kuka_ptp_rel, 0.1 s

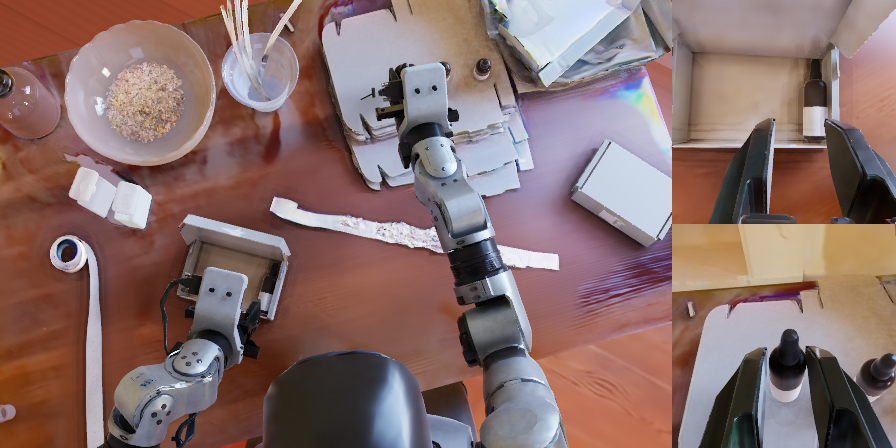R joints -50 -9 3 24 19 30 -7, 453 -114 100, 91 9 -41, 7 -100 -6, 20. L joints 0 42 1 -46 -79 71 36, 192 120 62, 51 -29 -81, -37 -93 10, 29. Camera 118 11 1029, 16 -2 -99, -12 -99 0

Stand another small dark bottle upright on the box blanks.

R: PTP_REL {A1 0.43, A2 0.31, A3 0.07, A4 1.80, A5 -0.47, A6 -2.07, A7 0.52}
R: GRIP(6.6)
L: PTP_REL {A1 0.00, A2 0.47, A3 -0.32, A4 0.00, A5 -0.26, A6 -0.47, A7 0.23}
L: GRIP(28.1)
